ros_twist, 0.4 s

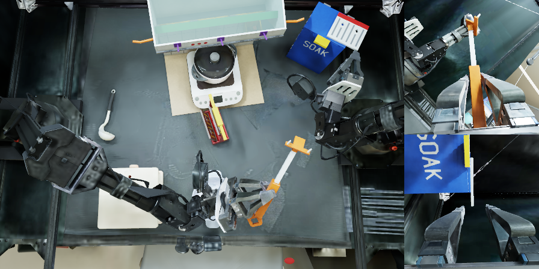R 163 -363 177, 95 -32 0, 0 1 100, 34. L -170 -129 247, 33 -82 46, -57 21 79, 17. Camera -177 14 870, 20 0 -98, 2 -100 0

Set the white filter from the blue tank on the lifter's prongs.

right_twist: {linear: {x: 0.013, y: -0.007, z: 0.000}, angular: {x: 0.00, y: 0.00, z: 0.00}}
right_gripper: {position: 0.034}
left_twist: {linear: {x: 0.000, y: 0.000, z: 0.000}, angular: {x: 0.00, y: 0.00, z: 0.00}}
left_gripper: {position: 0.000}
